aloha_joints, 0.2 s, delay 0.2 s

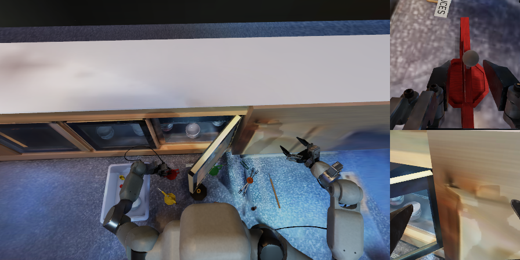R joints -118 34 109 115 69 -34 -39, 420 -441 692, 89 38 -26, 40 -92 3, 101. L joints 40 -53 4 -57 1 -3 61, 481 202 101, 15 -62 -77, -97 -23 0, 35. Camera 37 43 1508, 50 -3 -87, -5 -100 1
[0.696, -0.933, 0.073, -1.001, 0.011, -0.046, 1.060, 0.34, -2.068, 0.601, 1.909, 2.010, 1.203, -0.585, -0.683, 1.00]

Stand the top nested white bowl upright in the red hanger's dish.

[0.695, -0.933, 0.074, -0.998, 0.011, -0.047, 1.060, 0.00, -2.068, 0.601, 1.909, 2.010, 1.203, -0.585, -0.683, 1.00]
